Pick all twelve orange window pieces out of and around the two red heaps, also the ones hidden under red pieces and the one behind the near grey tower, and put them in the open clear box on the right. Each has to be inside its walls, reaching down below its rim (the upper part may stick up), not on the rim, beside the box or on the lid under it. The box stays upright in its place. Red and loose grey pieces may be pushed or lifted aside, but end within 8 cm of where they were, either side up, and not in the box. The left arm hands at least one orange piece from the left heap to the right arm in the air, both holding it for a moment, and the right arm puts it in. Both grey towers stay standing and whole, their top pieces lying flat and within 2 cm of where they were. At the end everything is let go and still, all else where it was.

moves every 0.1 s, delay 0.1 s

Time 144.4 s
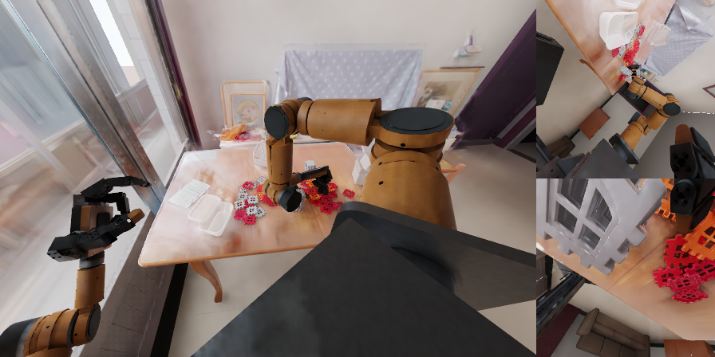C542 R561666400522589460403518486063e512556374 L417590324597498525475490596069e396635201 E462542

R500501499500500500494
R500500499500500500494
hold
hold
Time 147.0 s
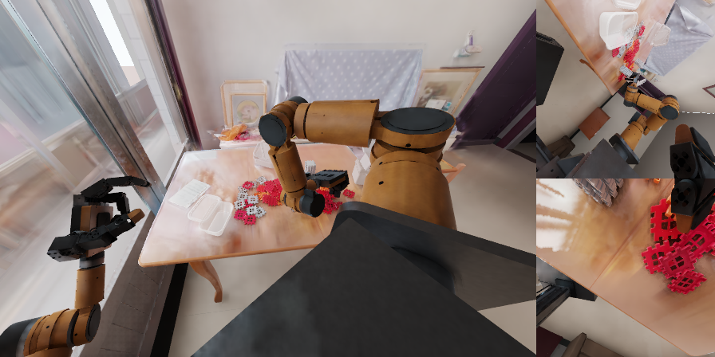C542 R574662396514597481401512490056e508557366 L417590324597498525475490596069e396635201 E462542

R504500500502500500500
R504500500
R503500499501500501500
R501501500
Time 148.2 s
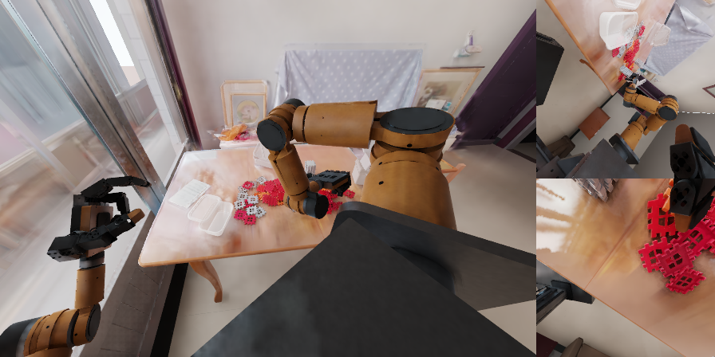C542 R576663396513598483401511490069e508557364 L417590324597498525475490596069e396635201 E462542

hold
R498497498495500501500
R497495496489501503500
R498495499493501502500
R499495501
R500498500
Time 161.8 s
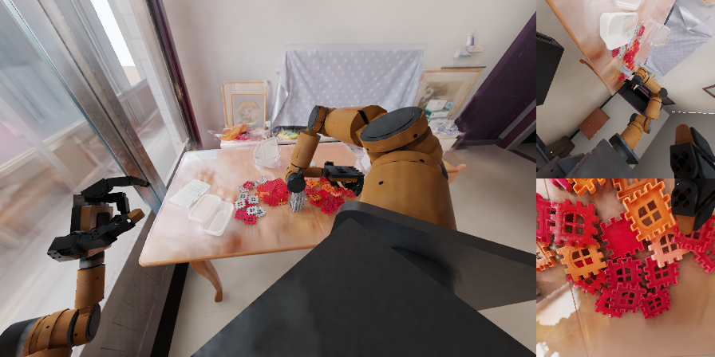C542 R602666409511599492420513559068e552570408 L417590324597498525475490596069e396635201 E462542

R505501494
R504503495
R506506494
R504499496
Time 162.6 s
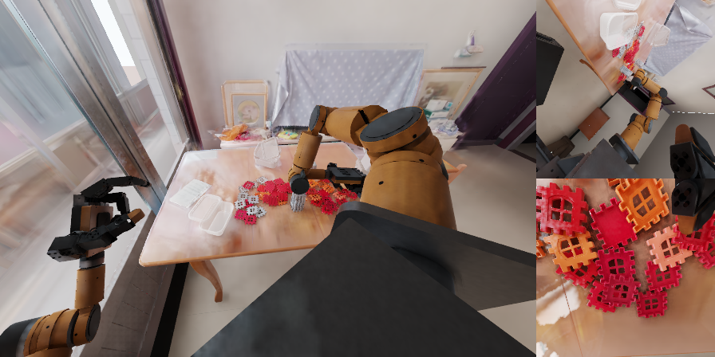C542 R605667407511599492420513559068e552570409 L417590324597498525475490596069e396635201 E462542

R500501500
R500505500
R499503500
hold
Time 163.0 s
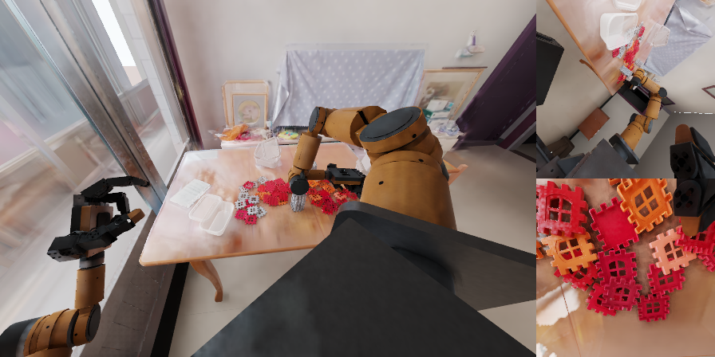C542 R605667407511599492420514559067e552571408 L417590324597498525475490596069e396635201 E462542

R500504500
R500503500
R500499500
R500495499
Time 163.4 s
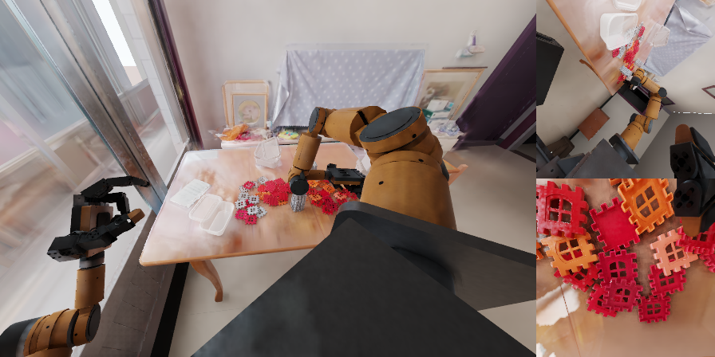C542 R605667407511599492420514559068e552571408 L417590324597498525475490596069e396635202 E462542

R498490501
R497488504
R496488505
R496487505
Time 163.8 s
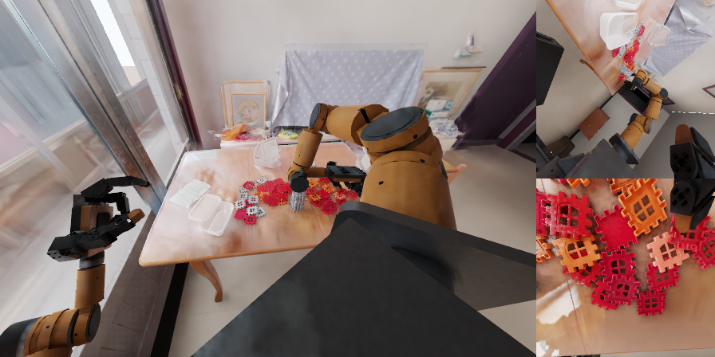C542 R604663408511599492420514559069e553567409 L417590324597498525475490596069e396635201 E462542

R496487504
R496487504
R497488505
R498493503
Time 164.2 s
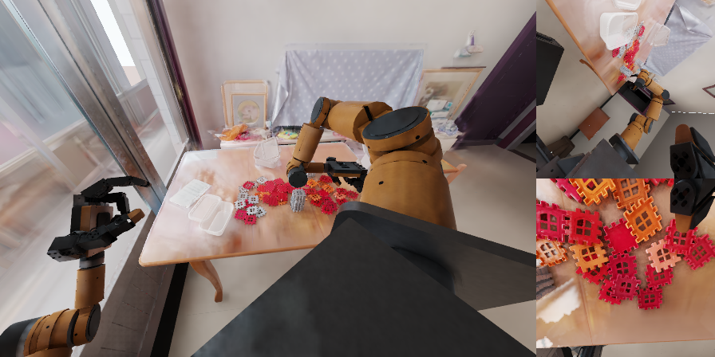C542 R602657410511599492420514559069e554563410 L417590324597498525475490596069e396635201 E462542

R498493502
R497489503
R496487505
R496487505
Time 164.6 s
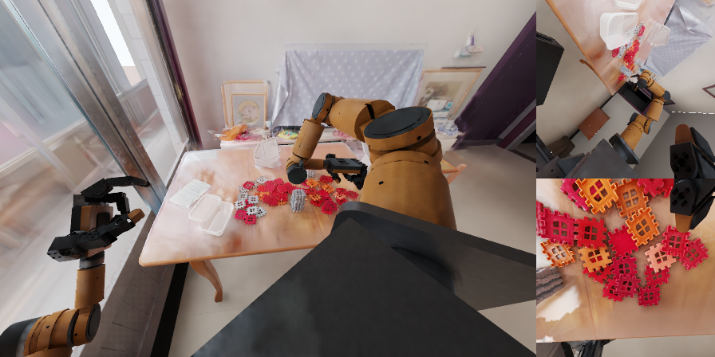C542 R601653411511599492420514559069e555559410 L417590324597498525475490596069e396635201 E462542

R497488504
R497488504
R496487504
R497493503
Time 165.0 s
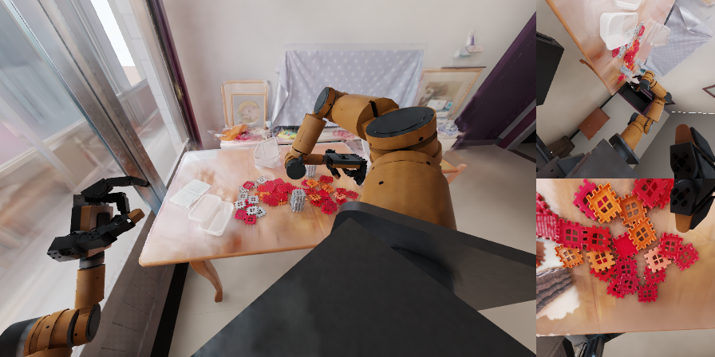C542 R600647413511599492420514559069e557555411 L417590324597498525475490596069e396635201 E462542

R499493501
R500488500
R500488500
R500494500
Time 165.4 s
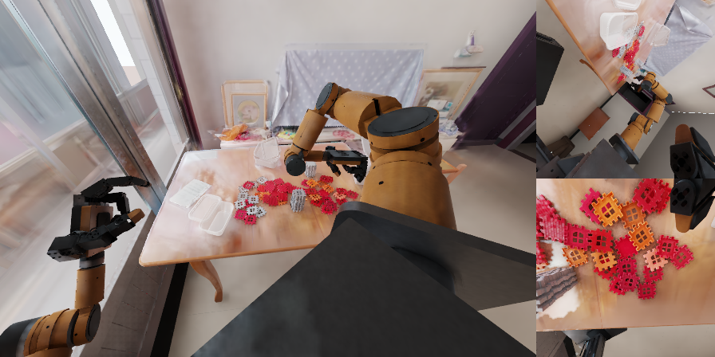C542 R599643413511599492420514559069e558552411 L417590324597498525475490596069e396635201 E462542

hold
hold
hold
R500506500500498501500e497502499
R499521499498492503500e490508497
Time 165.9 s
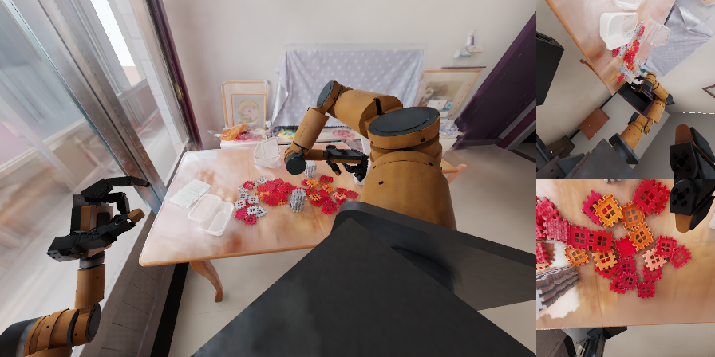C542 R599644413510599492419513558069e557553410 L417590324597498525475490596069e396635201 E462542

R498536496496487505500e484515495
R498542490494485506500e481518494
R499537487492486505500e483516493
R500523489494491503500e489511495
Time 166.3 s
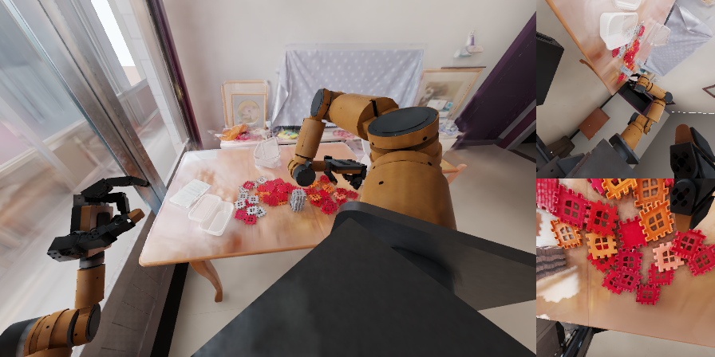C542 R598661410504599485408509539069e552557409 L417590324597498525475490596069e396635201 E462542

R501509495498497501500e496504498
R501502499
hold
hold
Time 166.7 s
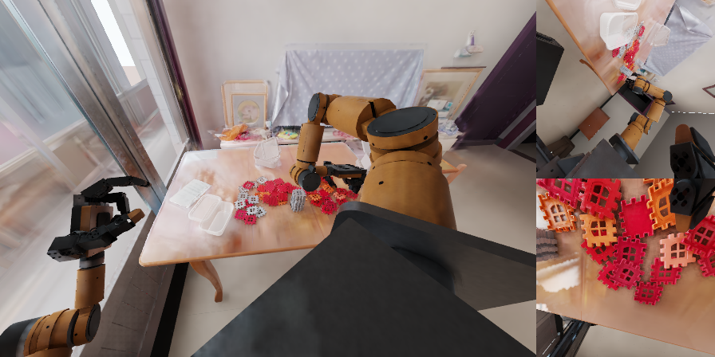C542 R599663409503599484407509536069e549560408 L417590324597498525475490596069e396635201 E462542

hold
R501505500499499500500
R502511500498498500500
R501509500
R500505500
R500503499
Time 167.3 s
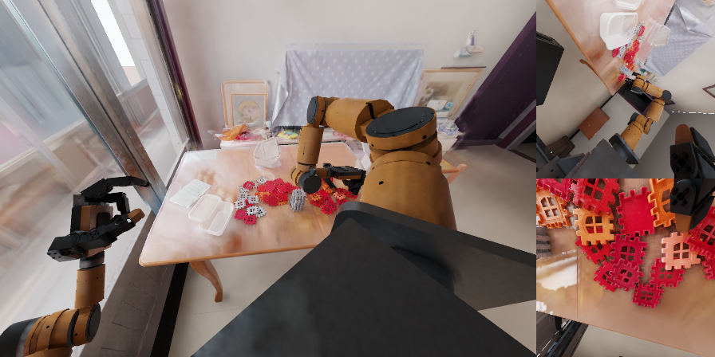C542 R599666409504598482407510535069e549562407 L417590324597498525475490596069e396635201 E462542

R500503499
R500502499500500500495
R500502500500500500495
hold
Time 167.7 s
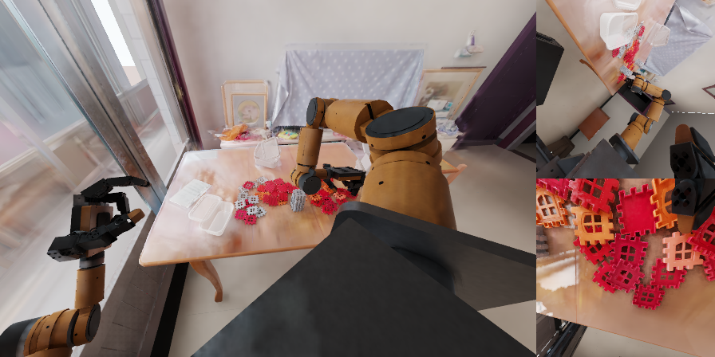C542 R599667409504598482407510535062e548563407 L417590324597498525475490596069e396635201 E462542

R500501499
R500501499499500500494
R500501500499500500494
hold
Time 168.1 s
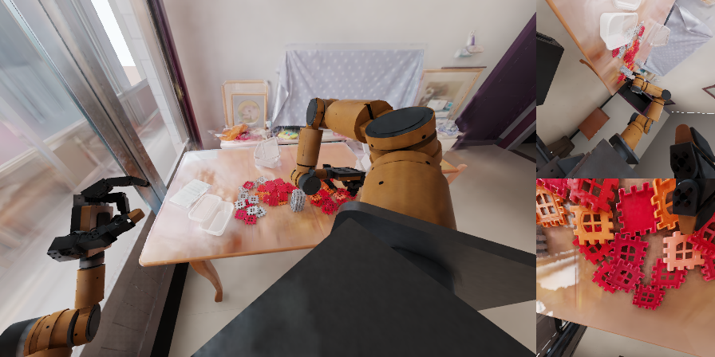C542 R599667408504598482407510534055e548563407 L417590324597498525475490596069e396635201 E462542

hold
hold
hold
R500498500
R500496499
